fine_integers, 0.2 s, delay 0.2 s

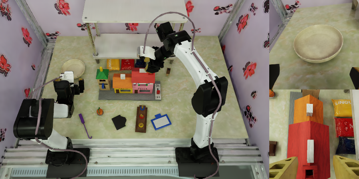R 381 -70 222, 10 55 -83, 99 1 13, 43. L 378 336 90, 91 19 -38, 13 -98 -16, 93. Camera -166 -4 952, 49 -1 -87, -1 -100 0
38112,-6956,22171,-18861,-19760,-7006,4308,37761,33610,9039,-24473,-337,-16114,9300

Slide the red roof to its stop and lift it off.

37859,-5534,20623,-19544,-19489,-5771,4172,37773,33611,9065,-24465,-337,-16124,9300
